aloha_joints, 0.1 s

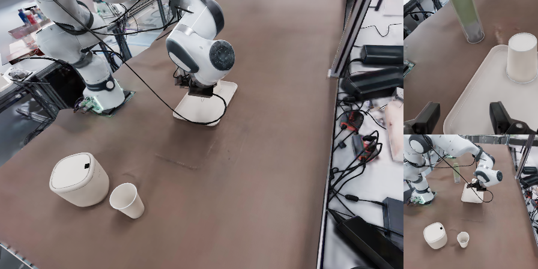R joints -28 28 24 -107 14 93 -124, 450 67 144, -57 45 -68, 78 54 -30, 63. Camera 841 -537 651, -36 56 -75, 90 41 -12
[-0.481, 0.492, 0.423, -1.860, 0.247, 1.623, -2.170, 1.00]

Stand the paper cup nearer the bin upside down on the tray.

[-0.449, 0.404, 0.387, -1.920, 0.114, 1.688, -2.100, 1.00]
